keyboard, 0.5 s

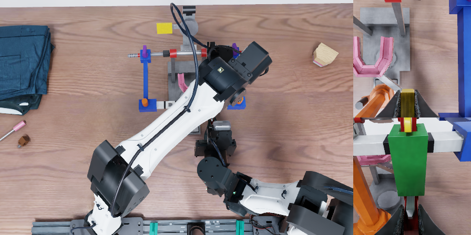R 94 765 260, -3 17 98, 100 2 3, 12. L 94 685 328, -1 88 47, 100 0 2, 11. Camera 891, 0 94 33, 100 0 0

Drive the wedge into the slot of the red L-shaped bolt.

R> r22 w10 i3 e2 j4 x12 L> d11 f9 s23 k3 e3 l1 x11
